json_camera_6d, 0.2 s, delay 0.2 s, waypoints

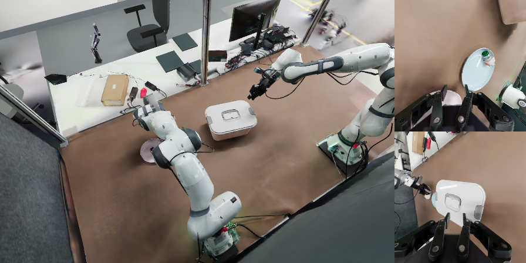R 350 -217 1252, -50 62 60, 76 -1 65, 36. L -201 66 1352, 28 81 51, 75 14 -64, 49. Camera 1243, 0 -52 -86
{"right": {"position": [0.350, -0.217, 1.252], "rotation": [-0.405, -0.785, 0.469, 0.763, -0.007, 0.647], "gripper": 0.036}, "left": {"position": [-0.201, 0.066, 1.352], "rotation": [0.597, -0.566, 0.569, 0.751, 0.143, -0.645], "gripper": 0.049}}

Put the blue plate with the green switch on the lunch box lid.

{"right": {"position": [0.351, -0.217, 1.253], "rotation": [-0.407, -0.782, 0.472, 0.765, -0.010, 0.644], "gripper": 0.036}, "left": {"position": [-0.177, 0.059, 1.352], "rotation": [0.584, -0.699, 0.414, 0.674, 0.133, -0.727], "gripper": 0.024}}
